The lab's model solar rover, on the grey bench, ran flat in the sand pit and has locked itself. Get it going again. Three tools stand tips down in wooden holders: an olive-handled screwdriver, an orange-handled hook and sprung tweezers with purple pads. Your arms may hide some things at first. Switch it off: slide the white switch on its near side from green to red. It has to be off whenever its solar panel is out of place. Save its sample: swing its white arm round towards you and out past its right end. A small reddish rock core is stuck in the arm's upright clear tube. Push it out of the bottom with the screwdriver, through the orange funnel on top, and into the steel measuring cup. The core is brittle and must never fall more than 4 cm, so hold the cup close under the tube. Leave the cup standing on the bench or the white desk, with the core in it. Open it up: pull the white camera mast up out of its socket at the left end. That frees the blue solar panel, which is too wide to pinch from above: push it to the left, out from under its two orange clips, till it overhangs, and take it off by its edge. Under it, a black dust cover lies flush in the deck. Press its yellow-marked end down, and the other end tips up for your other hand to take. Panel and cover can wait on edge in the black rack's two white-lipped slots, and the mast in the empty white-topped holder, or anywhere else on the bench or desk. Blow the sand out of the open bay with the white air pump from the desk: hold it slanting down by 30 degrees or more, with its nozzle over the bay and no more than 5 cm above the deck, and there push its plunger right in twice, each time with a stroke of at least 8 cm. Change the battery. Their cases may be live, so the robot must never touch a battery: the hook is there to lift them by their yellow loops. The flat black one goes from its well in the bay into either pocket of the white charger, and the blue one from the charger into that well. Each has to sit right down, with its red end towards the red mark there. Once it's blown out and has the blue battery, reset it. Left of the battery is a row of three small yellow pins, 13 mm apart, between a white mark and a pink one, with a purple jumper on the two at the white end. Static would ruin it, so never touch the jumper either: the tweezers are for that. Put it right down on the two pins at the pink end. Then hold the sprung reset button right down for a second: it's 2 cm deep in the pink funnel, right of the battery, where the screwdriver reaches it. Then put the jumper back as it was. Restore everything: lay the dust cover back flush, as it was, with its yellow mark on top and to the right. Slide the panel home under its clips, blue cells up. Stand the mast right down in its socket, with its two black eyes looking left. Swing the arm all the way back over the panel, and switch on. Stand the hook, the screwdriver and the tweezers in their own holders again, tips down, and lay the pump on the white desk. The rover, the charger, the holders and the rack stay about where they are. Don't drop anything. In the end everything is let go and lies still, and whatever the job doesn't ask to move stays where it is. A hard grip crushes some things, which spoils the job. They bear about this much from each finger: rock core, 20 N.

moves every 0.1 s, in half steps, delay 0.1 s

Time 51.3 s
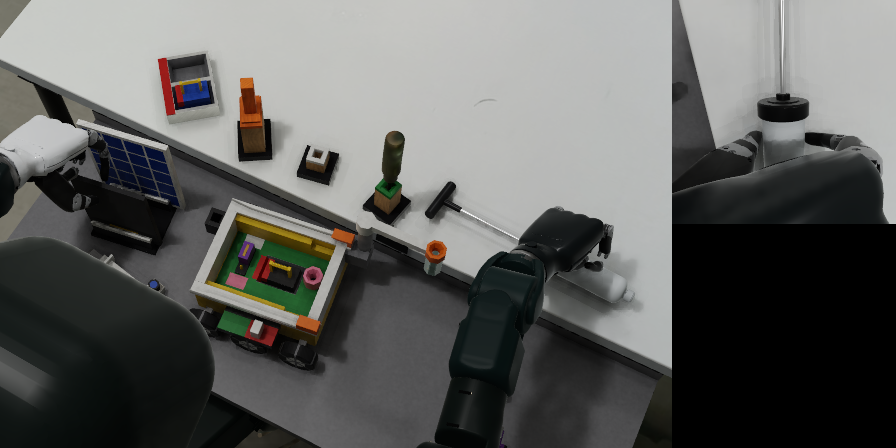C564 R574794385507597522553478582035e531752300 L425777403558581489528493596025e370686375

R502478499 L543432490492518461500
R503456498 L565424485490524449500e453508473
R498448501508502510490 L580412479499538453500e466510480
R494448506518504520490 L577408473507548459500
R481452506529504536490 L579402465516548468500
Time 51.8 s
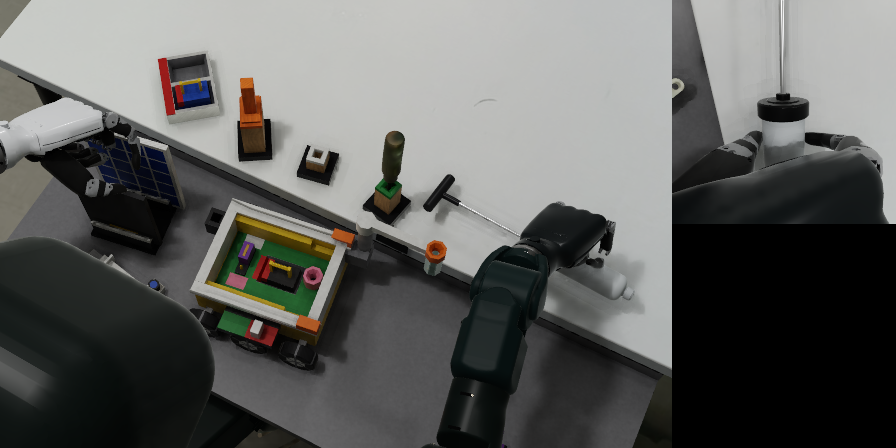C564 R571785386496595529556478580035e531754298 L444756395576552462554480582025e363685370

R467454507538504548490 L578398463525546475500
R455448502543500552490 L579390456528538473500e496494497
R441440501547494552490 L577384453529530470500e493500495
R416434506544482537490 L557384443519516464500
R396434507538472522490 L539388439509506458500
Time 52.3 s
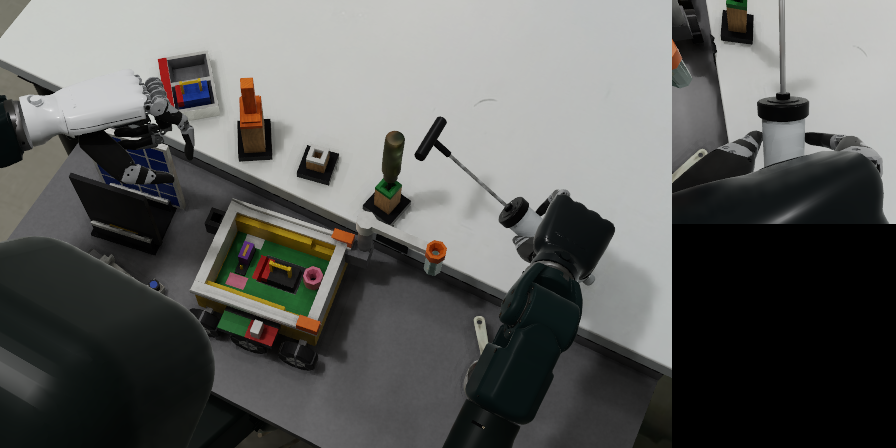C564 R556770388458570558560473575035e527758294 L462729383578540451563449559025e361684369

R380440510529466511490 L504394429496496452500
R374442508525464504490 L476398420482492448500
R370446506523462501490 L423446431485488469500e416512432
R368450505521462500490 L385486445493486488500e398498403
R366456502513460499490e496502497 L380530487502486512500
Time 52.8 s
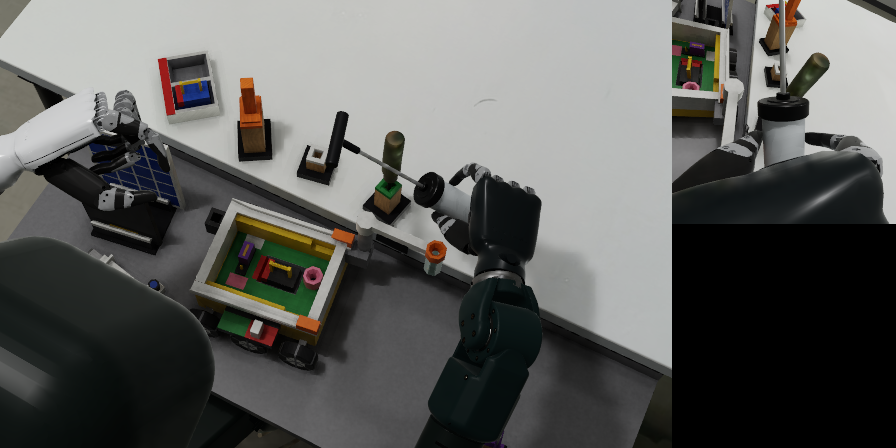C564 R525756389437556554536459584035e520762293 L449713367588513455543438565025e351684359

R364458498511456499490e510496501 L395564513510490534500
R371472490503452489490 L434564525512498534500
R377478484497448483490 L467550527508502527500
R373490477488442479490 L490524515506504515500
R373500474482438476490e540446551 L497504504505502504500
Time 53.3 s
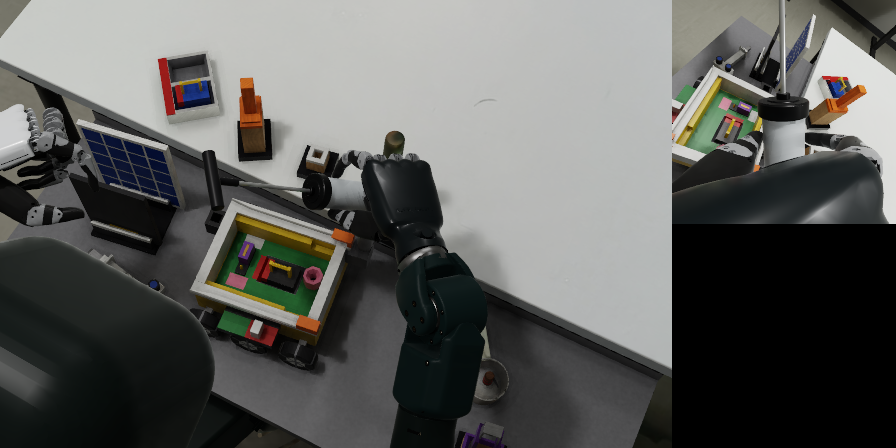C564 R491752385425563519491462592035e521758298 L437725371584534457554444563025e342681349

R387518467465448490490e535444551
R410540461446460498490
R433538466444476511490
R440526470446486519490e497472531
R454516475460492515490e509476520
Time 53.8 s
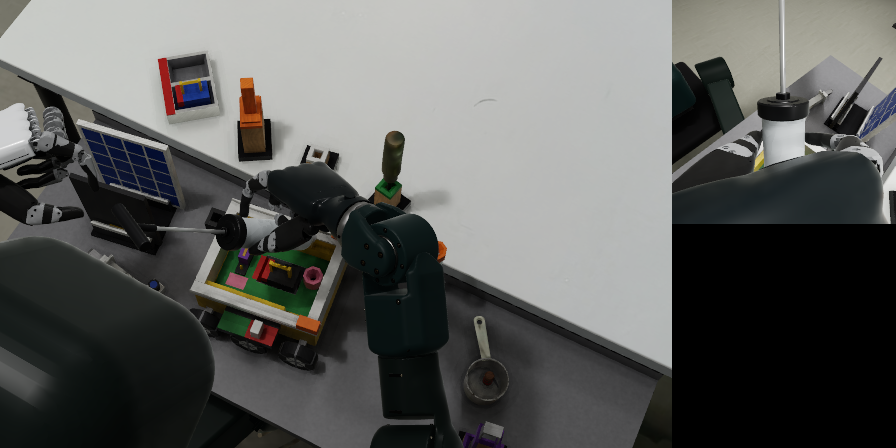C564 R472761375421555473467499595035e523751306 L437725371584534457555444562025e342681349

R476512486473496506490
R494504497489500504490
hold
Re510494501
R499496498e510494501
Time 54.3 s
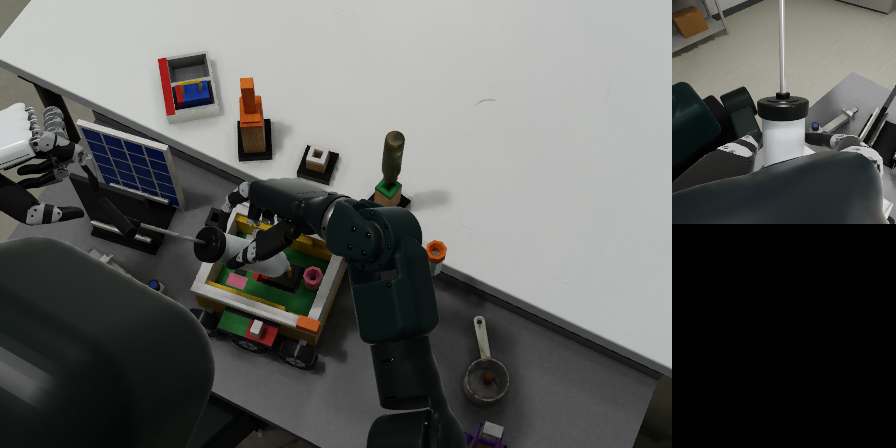C564 R468763373420549465465509593035e523748308 L437725371584534457555444562025e342681349

hold
R504496503
hold
hold
hold
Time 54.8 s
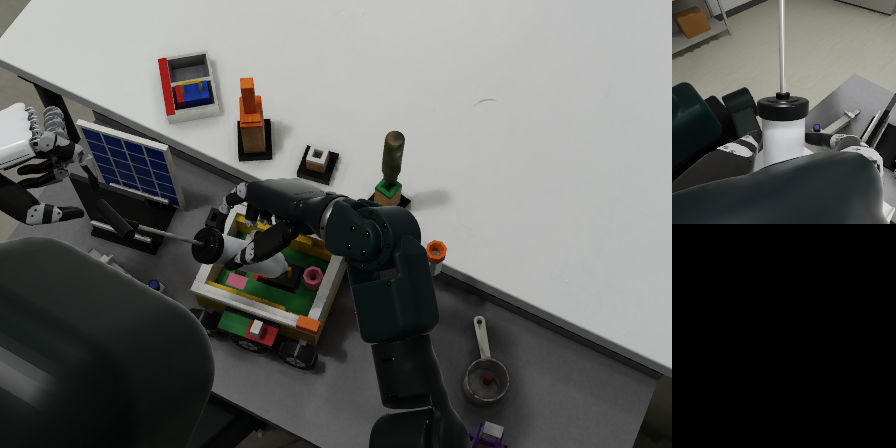C564 R469762373420549465465509593035e524748308 L437725371584534457555444562025e342681349

hold
hold
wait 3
L511498491498498501511
L521496484497496504511
L516494484497498502506
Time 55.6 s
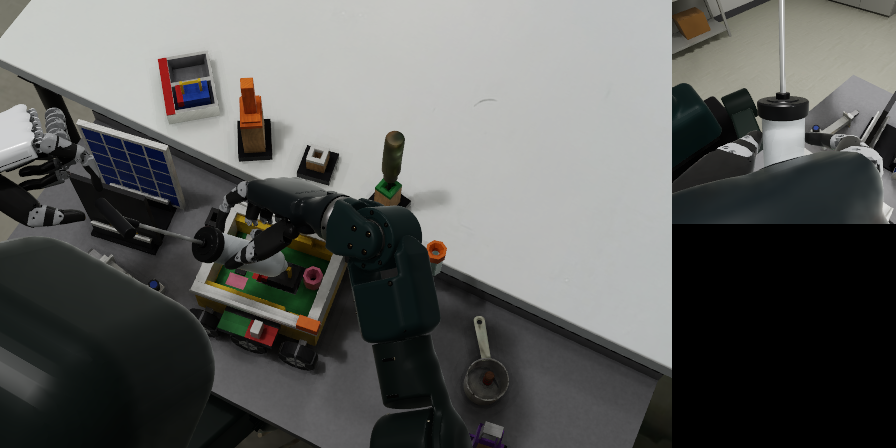C564 R469762374420549466465509593035e524748308 L439725370583536458555445563032e342681349

L516496487
L517500490
L518500488498498501500
L514498492
L510500494
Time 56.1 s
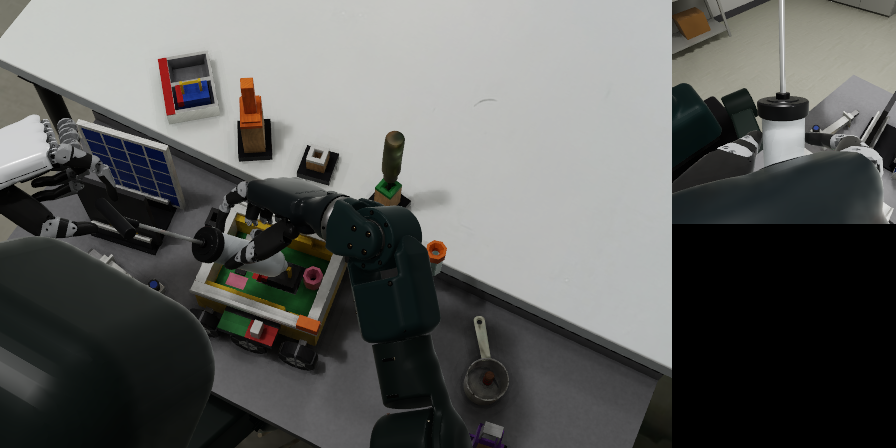C564 R469762374420549466465509593035e524748308 L442725367583537459555446563032e343682351

L510504494
L514506492
L514506492
L510506494
L505504497
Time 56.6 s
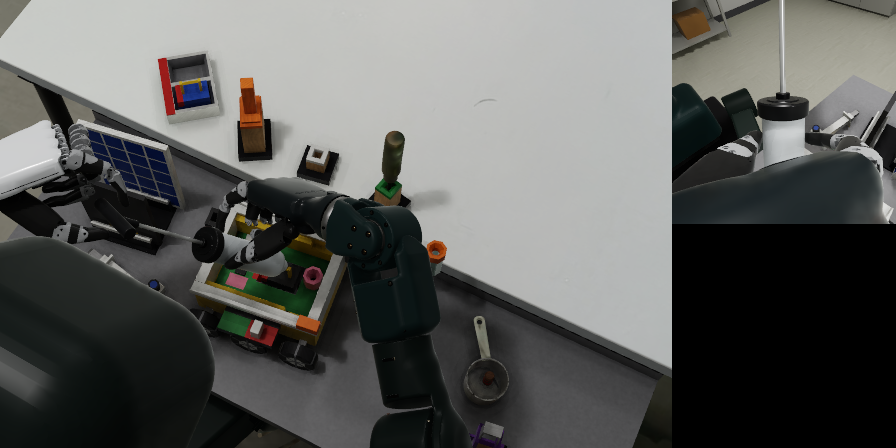C564 R469762374420549466465509593035e524748308 L445726366583537459555446563032e344683353

hold
hold
hold
L500500500500500500464
L500500500500500500464
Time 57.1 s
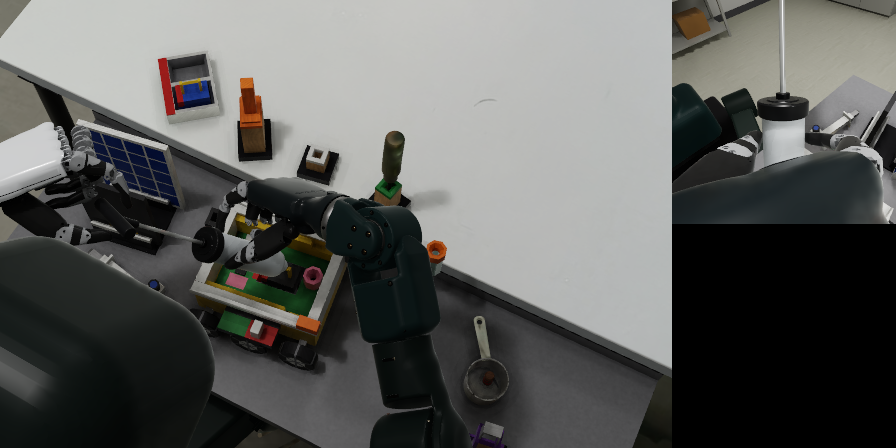C564 R469762374420549466466509593035e524748308 L445726365583536458555446563010e345684354

L500500500500500500493
L498500501500500500495
L500500500500500500495
L500500500500500500495
L512520505
L526542510
L542560509
L549570509
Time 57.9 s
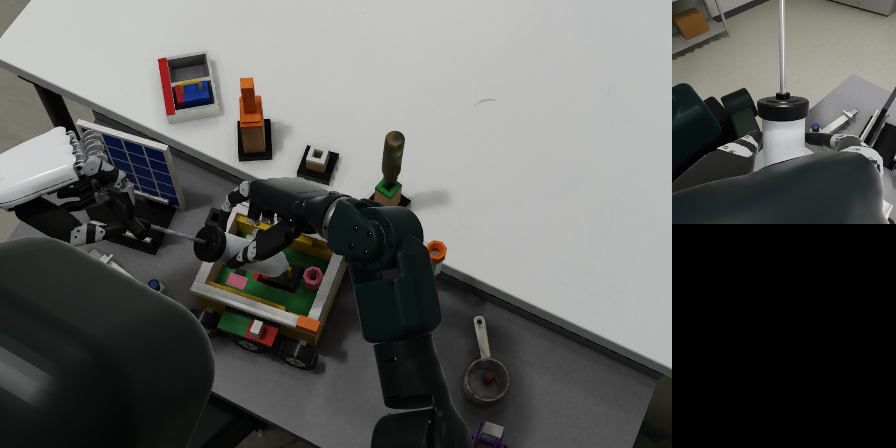C564 R470762374420549466466509594035e524748308 L451733367584536459555445563010e351690361

L551574510
L550574511
L542562509
L533550507e528556517
L518528504e509538504
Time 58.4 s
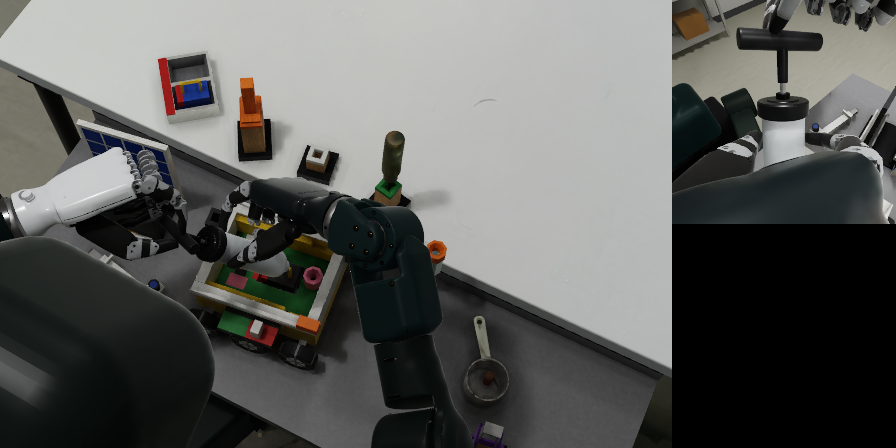C564 R470763374420549466466510594035e524748308 L460746369584536458555445563010e360700370

L505514502
R492494498 L502510499
R492494498 L500508500
R493494499 L500508500
R493494499 L501508502
R493494499 L503508501
R495496498 L502508499
R495496498 L489490497
R493494499 L476472493
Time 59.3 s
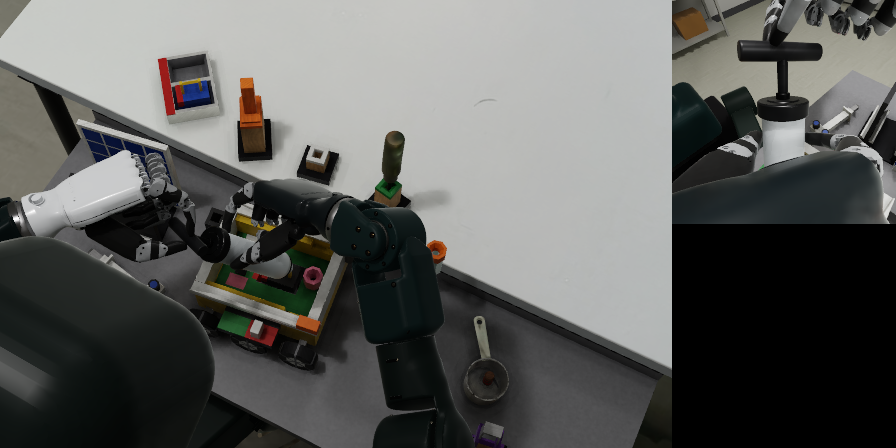C564 R469762374420549466466509594035e524748308 L460746369584535458555445564009e358700368

R495496498 L460450490
R505504502 L452434492
R510508501 L449428492
R510508501 L449430492
R507506501 L459442493
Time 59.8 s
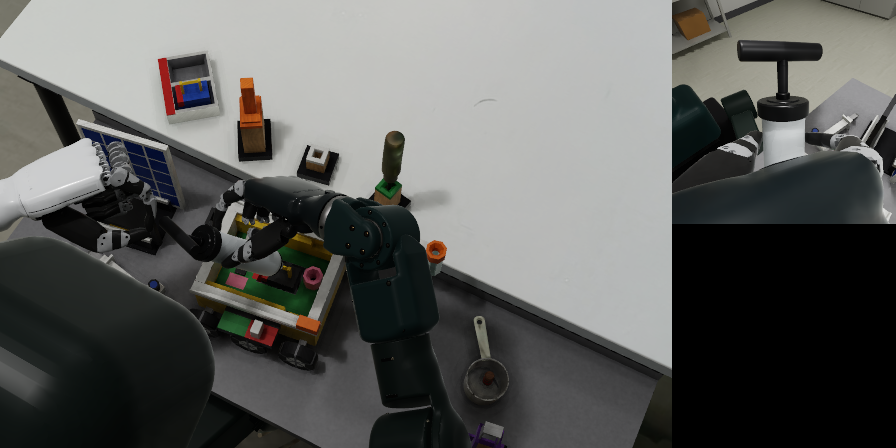C564 R468761374420549466465508593035e524748309 L450733366583536458556446564000e350691361

R505504502 L470456496
R503502501 L486476499
L494490501
hold
hold
